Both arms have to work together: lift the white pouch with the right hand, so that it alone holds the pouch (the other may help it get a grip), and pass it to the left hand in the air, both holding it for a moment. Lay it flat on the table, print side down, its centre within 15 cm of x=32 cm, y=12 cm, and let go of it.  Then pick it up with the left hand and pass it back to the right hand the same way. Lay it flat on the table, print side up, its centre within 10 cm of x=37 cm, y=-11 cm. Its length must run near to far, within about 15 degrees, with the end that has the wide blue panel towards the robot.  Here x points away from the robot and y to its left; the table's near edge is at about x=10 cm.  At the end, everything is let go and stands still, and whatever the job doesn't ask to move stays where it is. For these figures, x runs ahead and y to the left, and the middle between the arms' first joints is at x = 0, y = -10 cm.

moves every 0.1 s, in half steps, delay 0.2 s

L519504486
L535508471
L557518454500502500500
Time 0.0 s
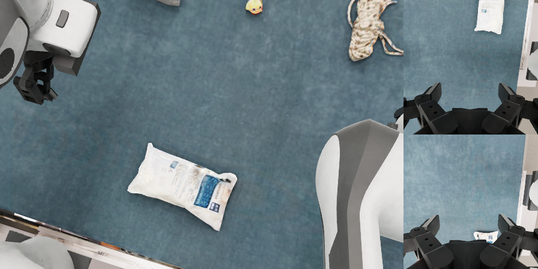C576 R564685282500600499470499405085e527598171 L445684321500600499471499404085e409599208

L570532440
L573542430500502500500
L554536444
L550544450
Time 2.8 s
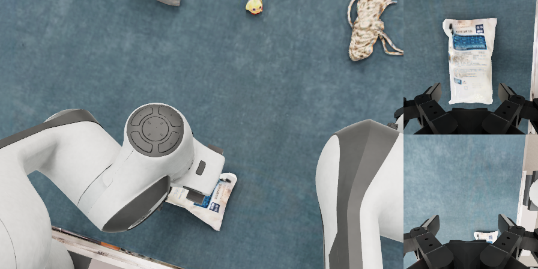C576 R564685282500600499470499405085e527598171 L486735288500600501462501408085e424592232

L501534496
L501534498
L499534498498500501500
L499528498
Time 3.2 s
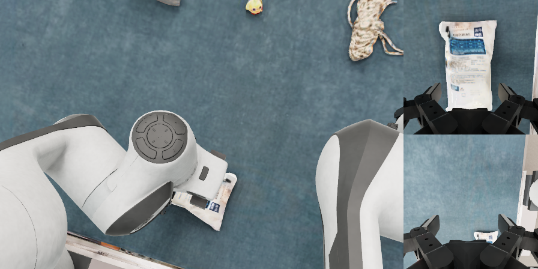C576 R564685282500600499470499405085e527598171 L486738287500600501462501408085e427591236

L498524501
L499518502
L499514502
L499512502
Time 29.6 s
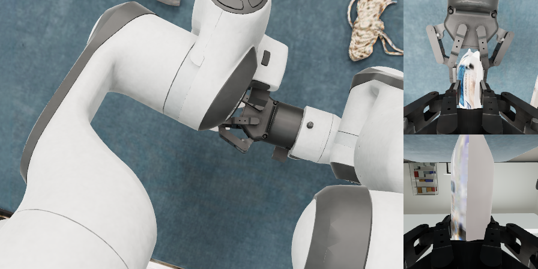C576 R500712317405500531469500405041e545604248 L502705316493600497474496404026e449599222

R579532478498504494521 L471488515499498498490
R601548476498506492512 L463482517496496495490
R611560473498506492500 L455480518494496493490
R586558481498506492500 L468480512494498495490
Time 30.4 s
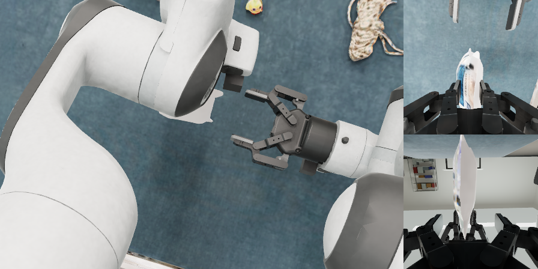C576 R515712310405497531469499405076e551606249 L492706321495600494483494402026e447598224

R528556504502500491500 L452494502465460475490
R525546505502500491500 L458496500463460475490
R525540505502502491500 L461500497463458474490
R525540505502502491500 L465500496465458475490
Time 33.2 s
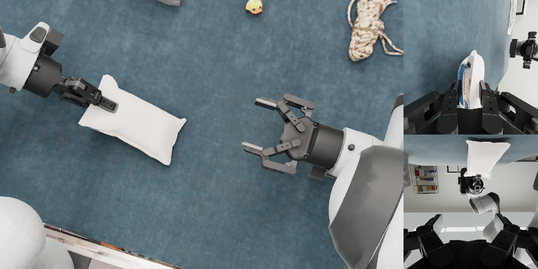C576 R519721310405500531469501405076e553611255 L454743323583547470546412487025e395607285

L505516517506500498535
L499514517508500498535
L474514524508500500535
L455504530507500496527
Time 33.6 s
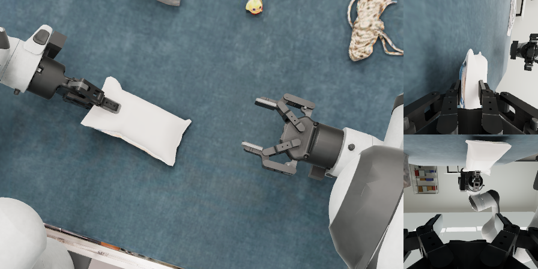C576 R519721310405500531469500405076e553610255 L454746323583547471546412487033e393609288

L449498532507500496518
L448496534505502494510
L456492528504502493500
L462490526503502491500
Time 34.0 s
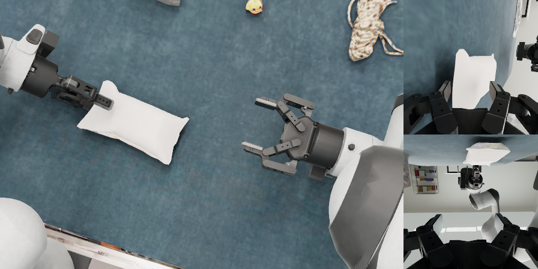C576 R519721310405500531469500405076e553610255 L448748326582550472548414486060e392610288

L467490522503502489500
L472488519501502489500
L476488518501502489500
L478488517501502489500
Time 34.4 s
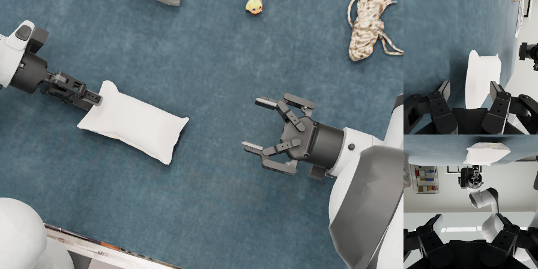C576 R519721310405500532468500405076e553610255 L443749328582550472548414486060e390612289

L478488517502502491500
L476486518502502491500
L480486516502502491500
L483486513502500491500
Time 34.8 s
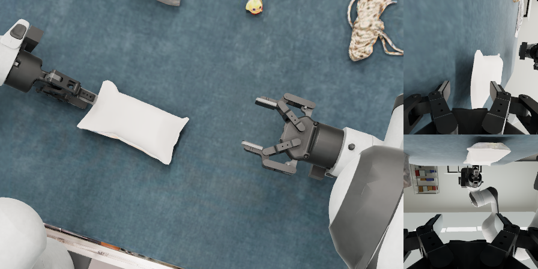C576 R519721310405500532468500405076e553610255 L441750329582550472548413486060e389613289

L487486512502500491500
L491486511502500491500
L491486511502502493500
L491486511502502493500
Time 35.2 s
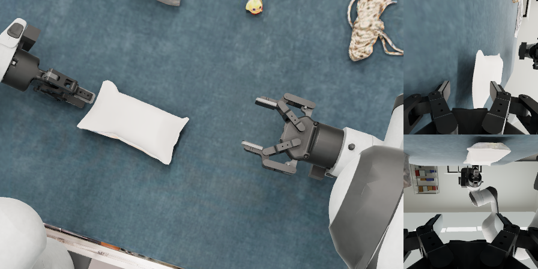C576 R519721311405500532468500405076e553610255 L440750329582549472547413486060e388613289

L492486509502502493500
L495490506503502495500
L501494502
hold
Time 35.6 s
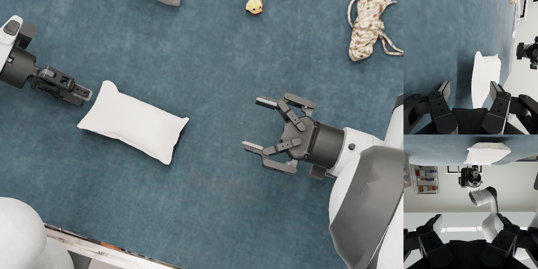C576 R519721311405500532468500405076e553610255 L439748330583548472546412485060e388613289

hold
hold
hold
hold
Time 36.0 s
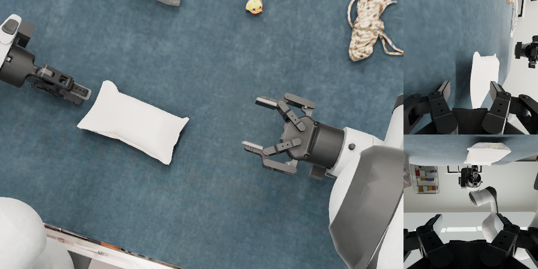C576 R519721311405500532468500405076e553610255 L438748330584547472544412484060e388613290

L502498499
L502494499
L516492491500502500500
L528492483500506500500
L550494471500512500500
L565496460501516502500
L561500461501514502500
L553506467501508504500
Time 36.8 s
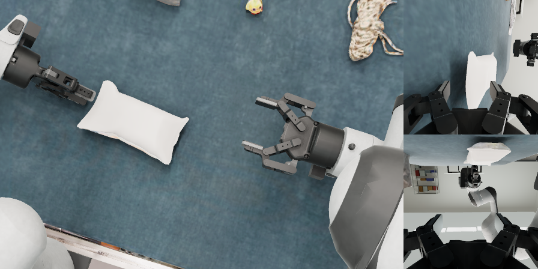C576 R519721311405500532468500405076e553610255 L444747328583545468542411483060e389613290

L539510476502502506500
L530512483502498508500
L527510486502496506500
L528508488504496505500
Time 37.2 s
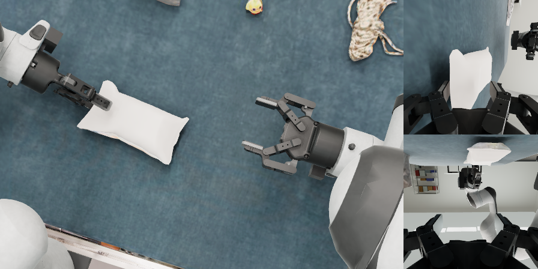C576 R519721311405500532468500405076e553610255 L451747324581544463540410481060e391613291

L528506488504496505500
L530506487504496507500
L530506487502496506500
L529504485502496506500
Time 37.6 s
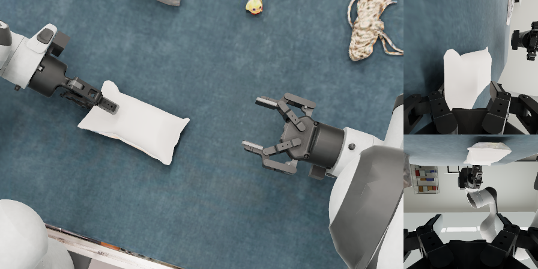C576 R519721311405500532468500405076e553610255 L453747323582544463540410481060e392613292

L519504488502496506460
L512504492502496508460
L508504493504496507460
L507502496504496505460
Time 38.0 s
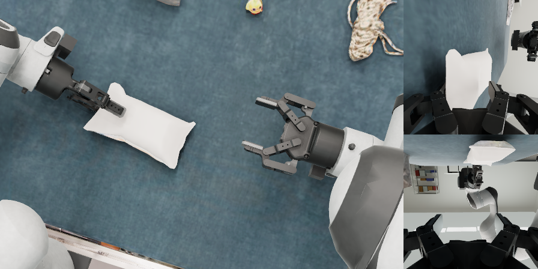C576 R519721311405500532468500405076e553610255 L457748321582544463540410481047e392613292

L507500496504496505462
L505500496502496506471
L503500497502498506476
L499502498504498505477
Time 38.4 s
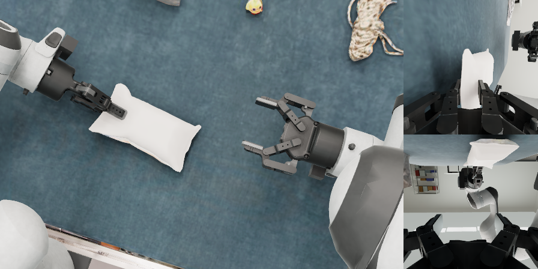C576 R519721311405500532468500405076e553610255 L457748321582544464540410482023e393612292

L499502498504500505478
L498504499503500503478
L498504501
L498506501
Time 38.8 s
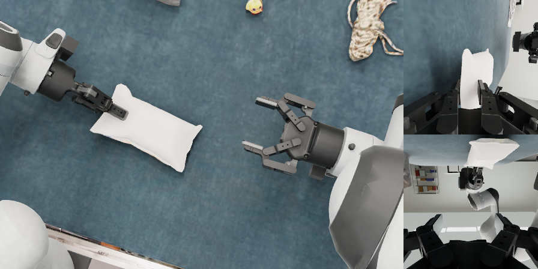C576 R519721311405500532468500405076e553610255 L458747321581546465542411481023e394611291

L498506501
L498506501
L498486501502502501490
L498466501503504503490
L498434501510512505490
L496404499515520508490
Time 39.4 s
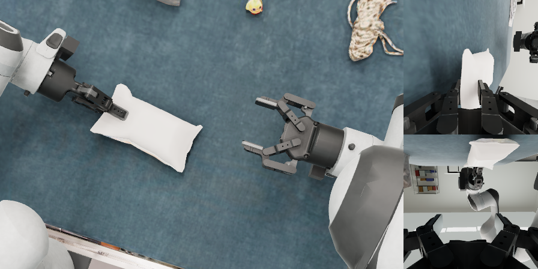C576 R519721311405500532468500405076e553611255 L458747321581547465543412480023e396609289

L497392497522530510490
L497386490524536512490
L501390483525542513490
L506394477525544513490
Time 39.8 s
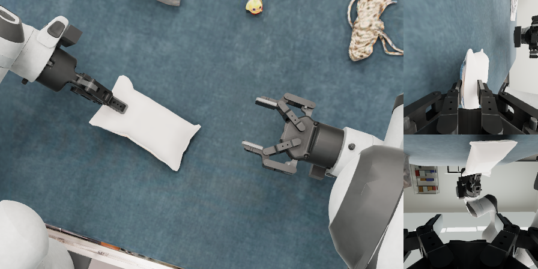C576 R519721311405500532468500405076e553611255 L458738323574556463545418464021e404602281

L514400477525546513490
L516404476525546515490
L520408477525546515490
L524410476524544516490
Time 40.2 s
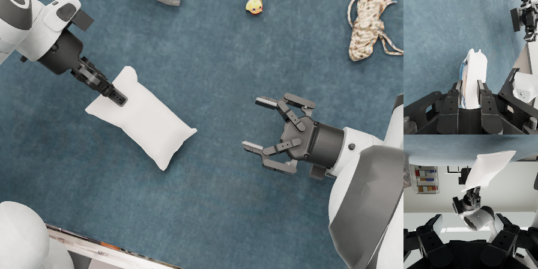C576 R519721311405500532468500405076e553611255 L461726324561569460541430442021e418595268

L529414477524544516490
L531418478524544516490
L536424481524544518490
L540426482524544518490
